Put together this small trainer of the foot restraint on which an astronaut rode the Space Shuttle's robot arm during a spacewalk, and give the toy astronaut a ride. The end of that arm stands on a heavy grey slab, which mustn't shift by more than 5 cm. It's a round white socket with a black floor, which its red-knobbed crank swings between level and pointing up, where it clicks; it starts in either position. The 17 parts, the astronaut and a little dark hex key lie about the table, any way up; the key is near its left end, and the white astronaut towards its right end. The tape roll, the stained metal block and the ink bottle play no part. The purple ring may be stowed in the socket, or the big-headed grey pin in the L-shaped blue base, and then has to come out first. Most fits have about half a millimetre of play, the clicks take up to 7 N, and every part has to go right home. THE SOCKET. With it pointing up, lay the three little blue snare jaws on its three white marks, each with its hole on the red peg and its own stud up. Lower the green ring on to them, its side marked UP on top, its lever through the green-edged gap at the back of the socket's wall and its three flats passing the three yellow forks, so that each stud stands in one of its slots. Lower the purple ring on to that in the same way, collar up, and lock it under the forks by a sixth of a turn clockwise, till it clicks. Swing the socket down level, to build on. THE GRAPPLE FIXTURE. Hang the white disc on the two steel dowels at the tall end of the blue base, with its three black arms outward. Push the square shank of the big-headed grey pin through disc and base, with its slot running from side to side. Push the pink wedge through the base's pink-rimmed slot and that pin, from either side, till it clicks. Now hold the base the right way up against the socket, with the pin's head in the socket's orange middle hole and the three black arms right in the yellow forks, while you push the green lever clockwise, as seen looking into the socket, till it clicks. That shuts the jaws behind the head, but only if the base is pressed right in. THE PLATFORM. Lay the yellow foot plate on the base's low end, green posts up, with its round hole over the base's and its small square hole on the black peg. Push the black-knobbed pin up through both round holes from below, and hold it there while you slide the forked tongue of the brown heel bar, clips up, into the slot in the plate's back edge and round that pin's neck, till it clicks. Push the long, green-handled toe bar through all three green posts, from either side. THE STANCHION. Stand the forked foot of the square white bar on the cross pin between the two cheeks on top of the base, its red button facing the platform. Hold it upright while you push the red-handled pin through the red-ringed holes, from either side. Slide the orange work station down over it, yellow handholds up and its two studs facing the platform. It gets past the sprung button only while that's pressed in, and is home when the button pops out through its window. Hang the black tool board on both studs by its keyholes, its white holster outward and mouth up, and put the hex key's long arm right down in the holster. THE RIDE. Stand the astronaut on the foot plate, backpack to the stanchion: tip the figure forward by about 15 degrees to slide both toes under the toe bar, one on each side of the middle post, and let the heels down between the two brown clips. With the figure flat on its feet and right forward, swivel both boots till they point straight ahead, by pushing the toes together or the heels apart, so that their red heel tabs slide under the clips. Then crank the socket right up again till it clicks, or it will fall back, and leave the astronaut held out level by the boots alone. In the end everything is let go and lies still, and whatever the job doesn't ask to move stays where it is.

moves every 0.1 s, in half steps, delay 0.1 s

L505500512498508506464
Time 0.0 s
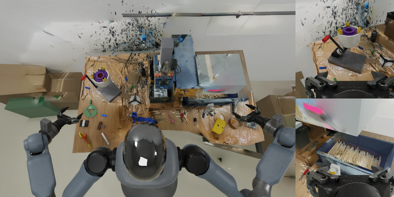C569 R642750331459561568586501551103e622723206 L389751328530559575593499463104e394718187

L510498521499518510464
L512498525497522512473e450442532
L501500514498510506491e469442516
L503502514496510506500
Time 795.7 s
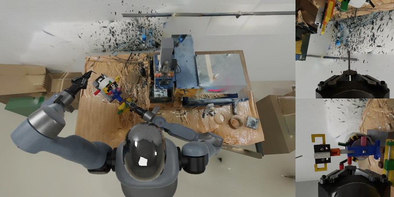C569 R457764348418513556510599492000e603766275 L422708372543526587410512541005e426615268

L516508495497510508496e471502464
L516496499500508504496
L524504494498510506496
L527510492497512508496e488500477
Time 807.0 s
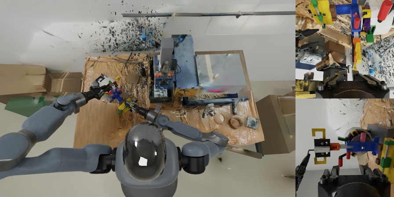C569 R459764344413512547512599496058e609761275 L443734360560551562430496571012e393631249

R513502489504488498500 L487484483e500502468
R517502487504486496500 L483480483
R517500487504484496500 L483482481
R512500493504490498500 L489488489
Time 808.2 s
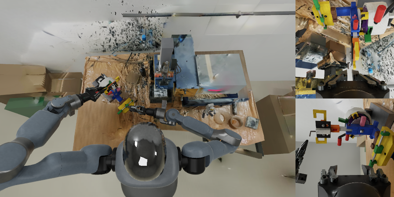C569 R468764333403514518515599503061e621748276 L439730356560551562430496571012e394631242

R517504487498490498500
R517502489498492500500 Le492506497
R519500483496490502500 Le492508497
R523502480494490502500
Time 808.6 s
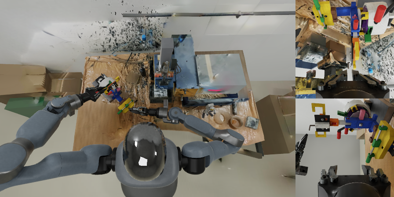C569 R471764329402514511514599502061e623746275 L439730356560551562430496571012e394631242

R523504482494490500500
R521504482494490500500
R515500489496494500500e513474511
R520500498500502500500e518466503
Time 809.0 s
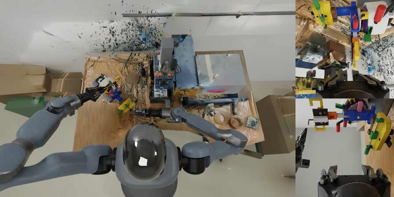C569 R474765325401513503513599498061e626742274 L439730356560551562430496571012e394631241

R526500502504506500500
R530500498506506500500
R530500496506506500500
R530498500504508500500
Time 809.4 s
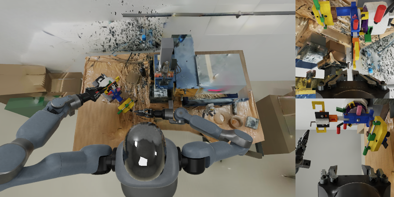C569 R480765325401513507513599501061e630736272 L439730356560551562430496571012e393631241

R530498500504508500500
R530498498504506500500
R522500498504506500500
R524500498504506500500
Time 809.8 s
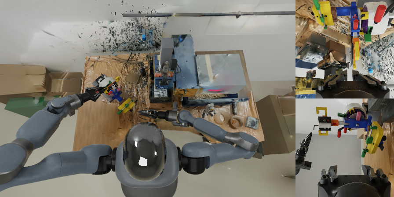C569 R485765325402513513513599503061e633730268 L439730356560551562430496571012e393631241

R528500496504506500500e515464487
R530502500504508498500
R528500498504508498500
R528500498504508500500
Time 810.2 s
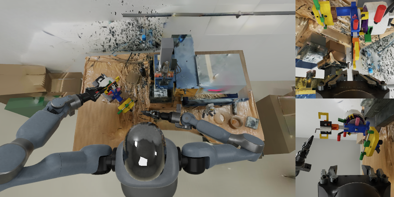C569 R491765326403513518514599505061e636724265 L439730356560551562430496571012e393631241

R530502496504508500500
R530502498504508500500
R524502496504504498500
R524504496504506498500
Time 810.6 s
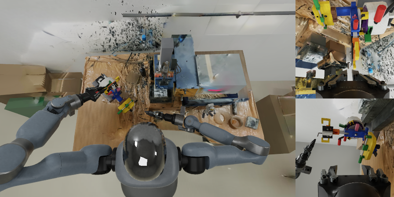C569 R497765326404512524514599508061e638718261 L439730356560551562430496571012e393631241

R526502498504508498500
R528504496502508498500
R530502498504508498500
R530504496504508498500
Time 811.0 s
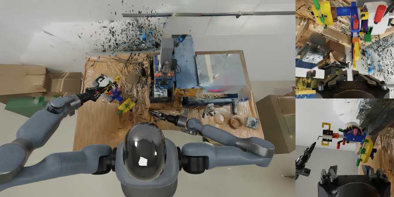C569 R503765326406513531516598510061e640711258 L439730356560551562430496571012e393631241

R528504496504508498500
R528504498504508498500
R524502498502506498500
R524504496502506496500
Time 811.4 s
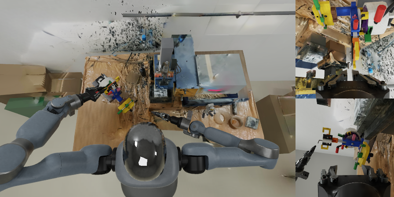C569 R508766326408513536518598512061e641706257 L439730356560551562430496571012e393631241

R526504498504508496500
R528504496504508496500
R528504496504508496500
R528504498504508496500
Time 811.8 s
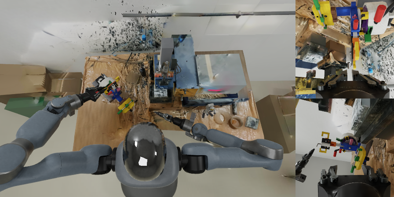C569 R514766327411514543522596514061e641699255 L439730356560551562430496571012e393631241

R528504498502508496500
R530504496502508496500
R520504496
R520506496502504498500
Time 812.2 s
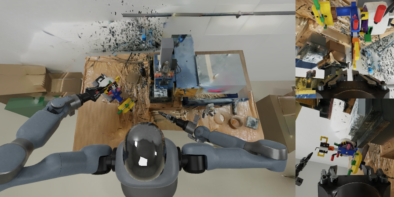C569 R519767327413516547525596515061e641694254 L439730356560551562430496571012e393631241

R526504500504508496500
R532508500504510494500
R528506498504508494500
R528506496504506494500
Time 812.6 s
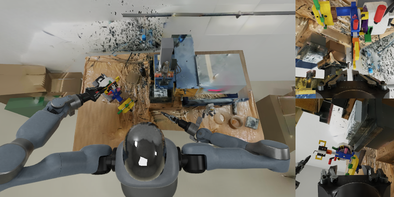C569 R525768327416517552529594516061e641690254 L439730356560551562430496571012e393631241

R530504498504508494500
R530506498502508494500
R516504497
R516504499502504496500
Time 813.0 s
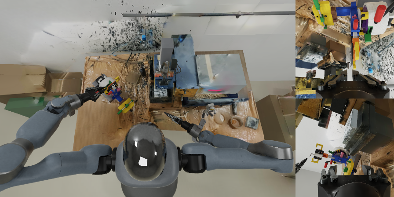C569 R530769327420519557533593516061e640685253 L439730356560551562430496571012e393631241

R524504498504508496500
R530506498504508494500
R528508496502508494500
R528506498501508492500
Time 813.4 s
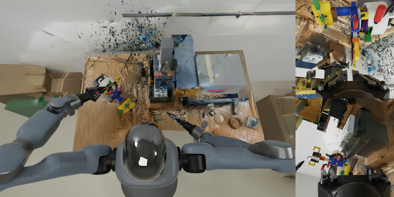C569 R535770327424520561538591517061e640683253 L439730356560551562430496571012e393631241

R528506498502506494500
R528506500504506494500
R530508500503508492500
R530508498501508492500
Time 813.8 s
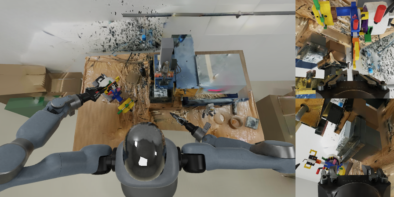C569 R542771327429523566544588517061e639679253 L439730356560551562430496571012e393631241

R528508498501506492500
R528508498503506492500
R530508498503506492500
R530510498501506492500
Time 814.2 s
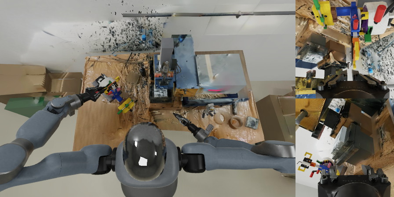C569 R547772327433525570549586517061e639676253 L439730356560551562430496571012e393631241

R526508500501506492500
R528508500501506492500
R530508498501506490500
R530510498503506490500
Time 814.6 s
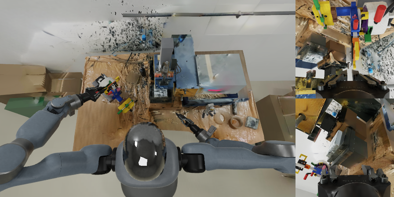C569 R553774328438528573555582515061e638674253 L439730356560551562430496571012e393631241

R528510498503506490500
R530510500501506490500
R532510500501506490500
R526508498501506492500
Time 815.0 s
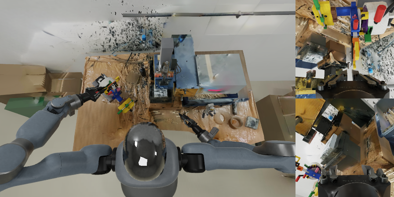C569 R558775328443530576560578515061e637672253 L439730356560551562430496571012e393631241

R526510498501504492500e499496484
R528508498501504490500e498496480
R532506504503504488500
R530506502503504490500
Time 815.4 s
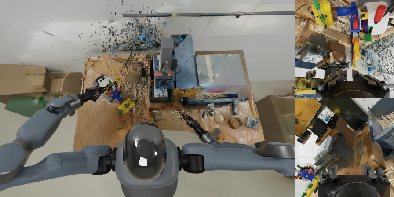C569 R563777327447533578566574514061e637671251 L439730356560551562430496571012e393631241

R530510502503506490500
R530510500503506488500
R524508498501504492500e499498482
R524508498501502492500e498498478
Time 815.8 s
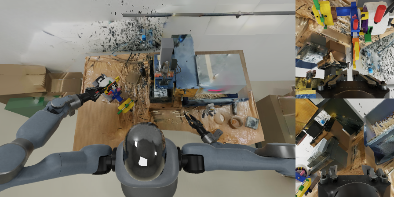C569 R569779328452534581571569513061e637670250 L439730356560551562430496571012e393631241

R528508504503502490500
R532508504501504488500
R532510502501504488500
R530508500503504488500e498498480
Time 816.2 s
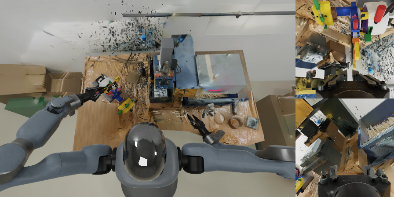C569 R574781328456537582576563512061e637670247 L439730356560551562430496571012e393631241

R530512498501504488500e498502476
R524504502501502492500
R524506502501502492500
R528510500503502490500
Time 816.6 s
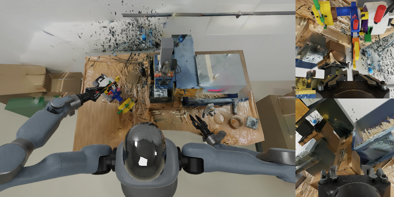C569 R580783328461539583581557511061e636670244 L439730356560551562430496571012e393631241

R530510500503502488500e498502478
R530512498501502488500e498502472
R530506504501502488500
R530510502501502488500
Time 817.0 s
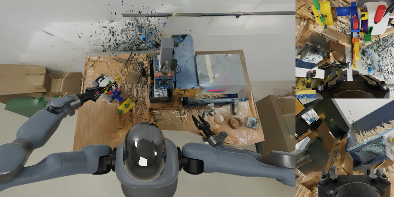C569 R586785328465541584586550511061e636671242 L439730356560551562430496571012e393631241

R522506502501502492500
R522508500501500492500e498506474
R526510498501500488500e498508468
R534508503503502486500
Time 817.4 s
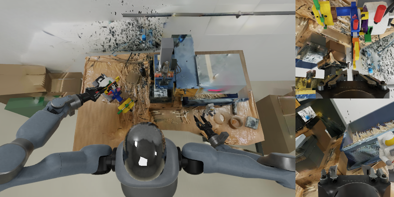C569 R589787328468543585589544511061e636671240 L439730356560551562430496571012e393631241

R530510502501500488500
R530512502501500488500
R530512502501500488500e498508474
R520506500501500492500e496510468
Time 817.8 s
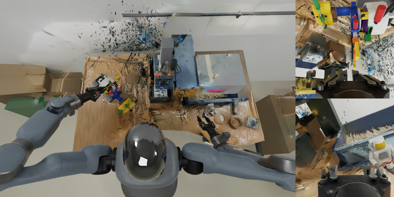C569 R596789328472545585593535512061e636671237 L439730356560551562430496571012e393631241

R524504502501502492500
R526508502501500490500
R530512500501498488500
R530512502501498488500e496512474
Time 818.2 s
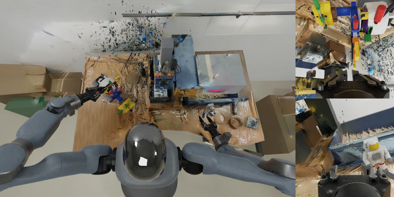C569 R600790328475546585595530512061e635673234 L439730356560551562430496571012e393631241

R528512502501500488500e495514466
R532508504503500488500
R520506500501500492500
R522508500499500492500
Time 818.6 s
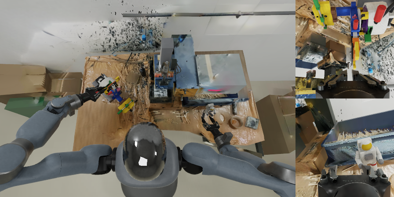C569 R606793328478547585597521513061e635675230 L439730356560551562430496571012e393631241

R522510500499498490500e496512476
R528514502501496488500e496516470
R532510504501498488500
R530510502501498488500
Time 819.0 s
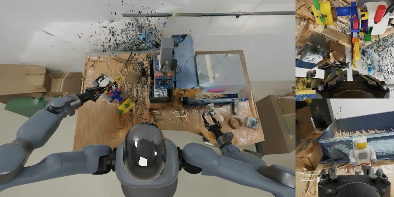C569 R609795328479549585598515516061e635677227 L439730356560551562430496571012e393631241

R526508500501498490500
R522510500499500492500e496514480
R514510505500500494500e496518476
R513506511502500494500
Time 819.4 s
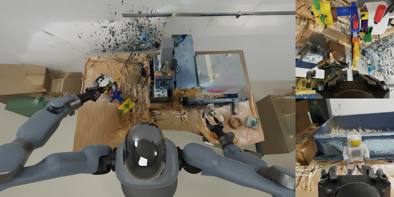C569 R614798328481550584598509517061e635678226 L439730356560551562430496571012e393631241

R511508511
R507510510500498496500
R509510507e499518488
R507508508500500496500e497518482
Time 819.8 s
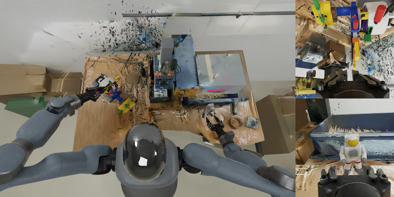C569 R615800330482551584598505518061e635681225 L439730356560551562430496571012e393631241

R509504507
R506504506502500498500
R506506506
R506506506500498498500e497514488
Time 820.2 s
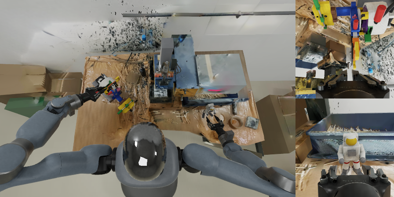C569 R617801331483551585598503518061e635683224 L439730356560551562430496571012e393631241

R504506506e497516484
R509504507502500496500
R506504506
R504504506
